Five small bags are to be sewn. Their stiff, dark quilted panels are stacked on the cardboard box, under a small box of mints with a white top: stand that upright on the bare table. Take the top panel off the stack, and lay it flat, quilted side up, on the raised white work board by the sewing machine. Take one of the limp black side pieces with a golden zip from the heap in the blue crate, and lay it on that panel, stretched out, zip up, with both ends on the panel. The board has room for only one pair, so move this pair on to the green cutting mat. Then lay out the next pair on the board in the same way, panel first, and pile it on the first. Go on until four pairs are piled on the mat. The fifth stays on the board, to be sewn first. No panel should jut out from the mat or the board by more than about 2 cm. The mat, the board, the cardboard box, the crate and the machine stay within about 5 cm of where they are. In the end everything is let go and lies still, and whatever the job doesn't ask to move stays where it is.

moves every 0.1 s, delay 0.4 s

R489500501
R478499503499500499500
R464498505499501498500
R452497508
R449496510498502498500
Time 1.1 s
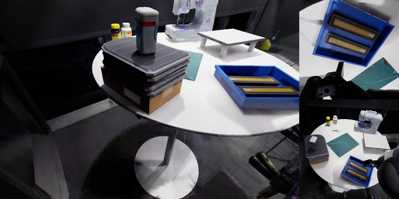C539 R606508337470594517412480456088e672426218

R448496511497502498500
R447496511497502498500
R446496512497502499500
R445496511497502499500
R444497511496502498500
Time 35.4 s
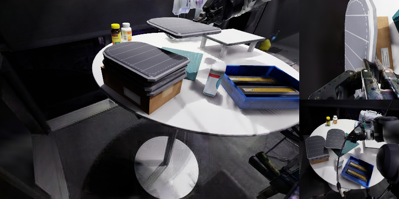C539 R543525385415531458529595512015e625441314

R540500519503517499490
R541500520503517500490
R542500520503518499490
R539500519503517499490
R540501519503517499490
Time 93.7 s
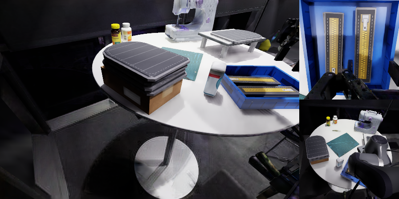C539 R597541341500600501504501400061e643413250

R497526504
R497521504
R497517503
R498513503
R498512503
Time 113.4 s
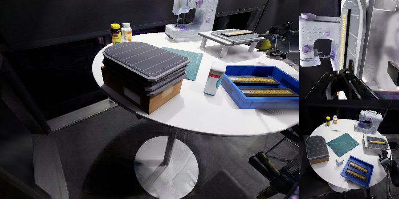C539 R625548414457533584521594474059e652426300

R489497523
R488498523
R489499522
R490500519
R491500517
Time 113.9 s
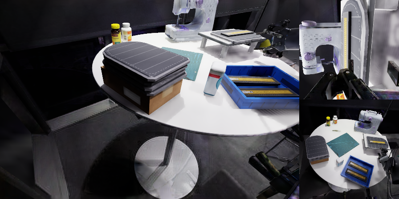C539 R623546417461533586514594470059e650426301

R492500515
R492500514
R492500514
R493500513
R496500510
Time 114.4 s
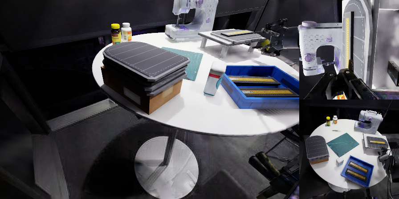C539 R622546419461533586514594470059e650427302

R498501505
hold
hold
R501499498
R501498498
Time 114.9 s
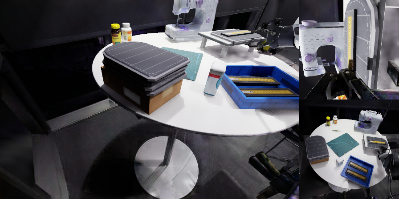C539 R620546423460533586514594470059e650428303

R501498498
R501498498
R501498498
R501498498
R501498498
R501498498
R501498498
R501498498
R501498498
R500498498
R500499498
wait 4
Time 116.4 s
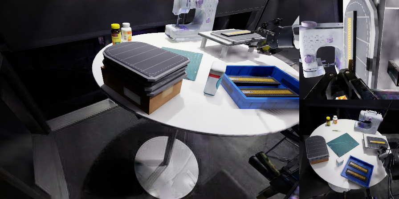C539 R621546423461533586513594470059e651428304

hold
R500500501500499500460
R499500501500499500460
R499500501500499500460
R499500501500500500460
R499500501500500500466
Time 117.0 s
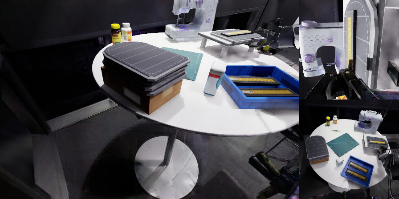C539 R621546422461533586514594470057e650428304

R500500501500500500476
R500500501500500500486
R500500501500500500486
R500500501500500500486
hold
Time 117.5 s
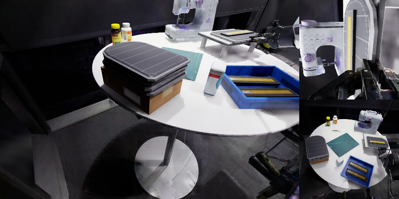C539 R620546422460533586514594470015e651428303

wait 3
R500492501
R500484501
R500477501
R500472500
R500477500
R500485499
R500493498
R500498497
R500500497
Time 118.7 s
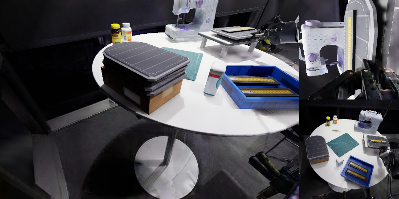C539 R620541423460533586514594470015e650426301

R500500497
R500499497
R500499498
R500498498
R500498499
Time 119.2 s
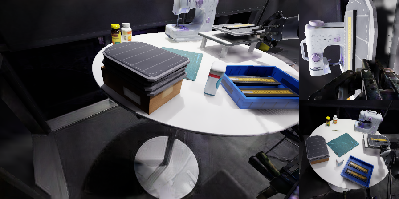C539 R620539423460533586514594470015e650425299

R500498499
hold
hold
hold
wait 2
R490499496500497500490
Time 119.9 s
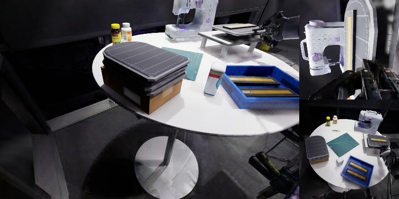C539 R620539423460533586514594470015e650425299

R479498492499493499490
R466496488499490499490
R459495485498488498490
R459495484498488498490
R457495484498487498490
R455496483498487498490
R456497484498488498490
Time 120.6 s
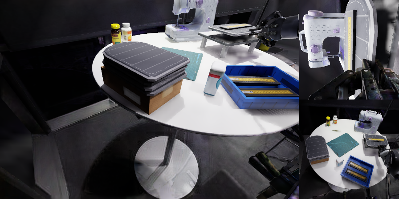C539 R614538420454534582517594470015e649424298

R454499484498488498490
R453500484498488498490
R454501485498489498490
R454502487498489498490
R453503488498489498490
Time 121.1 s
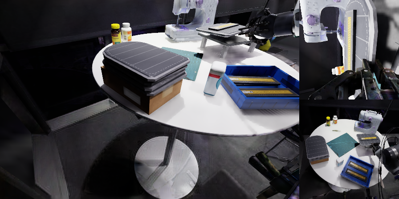C539 R598537414442537573524593472015e646423296

R454503491498489498490
R453507492498489498490
R452511493498488498490
R453514495498489499490
R453521496498488499490
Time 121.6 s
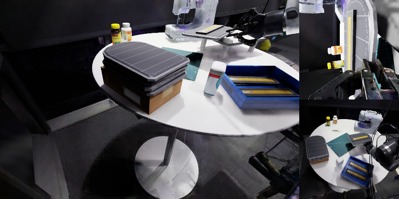C539 R582537406433541562531591474015e643423296

R453526497497488499490
R455528498497489499490
R458533500497489499490
R462535501497489499490
R467535503498491499490e486527532
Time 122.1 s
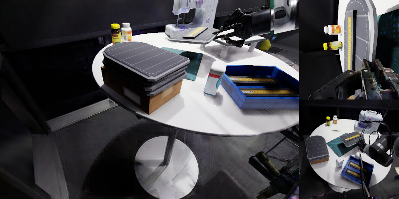C539 R566539400425544550538590478015e640424298

R474530506498493500490e487524527
R481529507499496500490
R486526508
R489524508500498501490
R491522508
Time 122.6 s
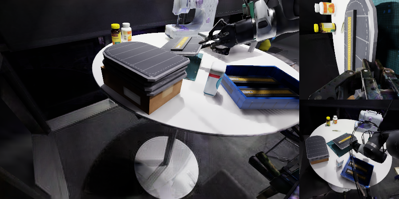C539 R553548396420547537543588481015e637430305

R492519508
R492518507
R492518507
R492518507
R493517507
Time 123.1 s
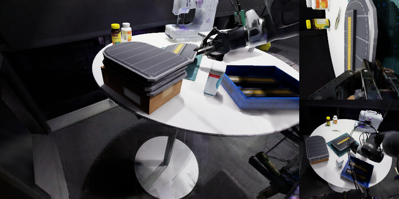C539 R551554396419548534544588480015e635434310

R493514507
R493511507
R493509507
R493508506
R494508505
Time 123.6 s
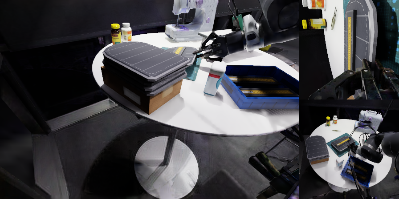C539 R551558396419549533544587480015e635436312

R495506504
R498504503
R500502501
hold
R502501499
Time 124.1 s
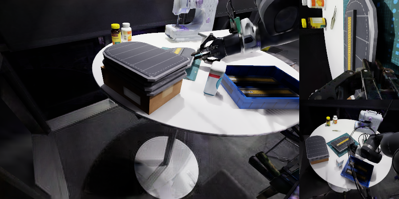C539 R549559397418547533544588482015e634438314

R502501499
R502501499
R502501499
R502501499
R502501499
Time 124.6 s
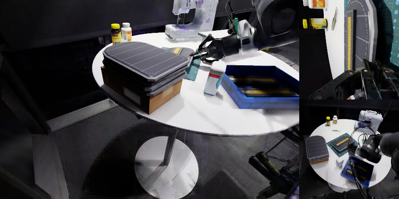C539 R548560398418546533543589482015e634439315

R502501499
R502501499
R502501499
R502501499
R502501499
R502501499
R502501499
R502501499
R502501499
hold
R501500499499500499514
R501500499499500499512
R500500499499500499512
R496496499
R494494499
R494494500
R495494500
R495494500
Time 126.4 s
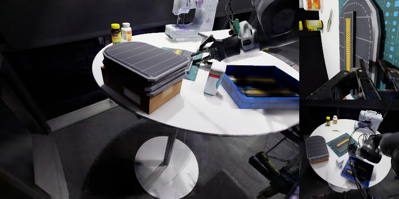C539 R550562398420549534545587481027e634439314

R496495501
R498496501
hold
R500503500499499497500
R501507500497499493500
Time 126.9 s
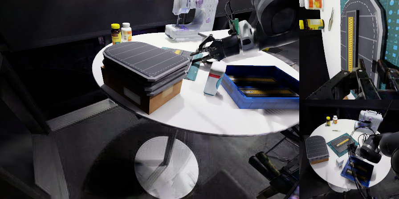C539 R549561398419548534545587481027e634439314

R507508498497500492500
R512507497498501493500
R518503494499501495500
R524500492499501496500
R524495488501495496500
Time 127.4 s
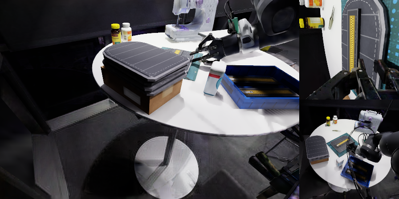C539 R549561398419550532546587481027e633438314

R521488486504488496500
R513482484506482497540
R506478483506478497540
R498476481506477497540
R492476479506476496540
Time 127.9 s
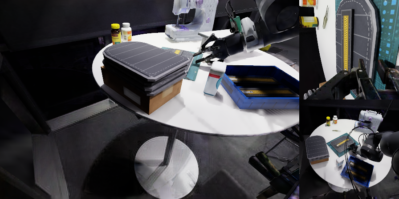C539 R553561396421554529551584482027e634437312

R485476478505476495536
R480477478505475494526
R473478479504476494516
R468479479504476493507
R465482479503477492500
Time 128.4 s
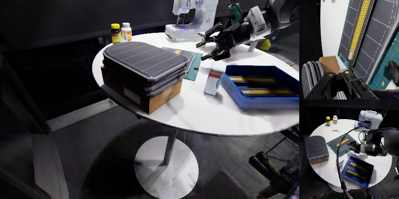C539 R552553391418556512556583502059e636433309

R464485479503477492500
R473490486502483494500
R472493487502485494500
R471495486501484493500
R474497488501486494500
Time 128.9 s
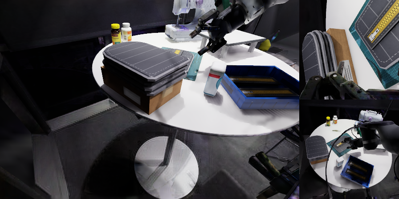C539 R541544380424564486559576528086e632431305

R468499487501486493500
R465502485500485492500
R466505486500486492500
R465507487500487492500
R468509489500489493500e470519506
